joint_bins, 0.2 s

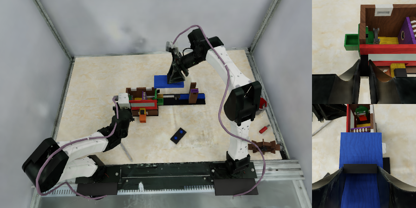R joints 20 115 116 -67 -57 -49, 370 -38 243, -8 87 -48, 98 -3 -22, 50. L joints -44 66 19 25 -41 -14, 294 172 120, 96 -2 -28, -2 -100 0, 12. Camera -194 7 963, 51 2 -86, -2 -100 -4

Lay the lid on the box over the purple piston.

128 128 128 128 128 128 27 128 129 127 130 128 128 0
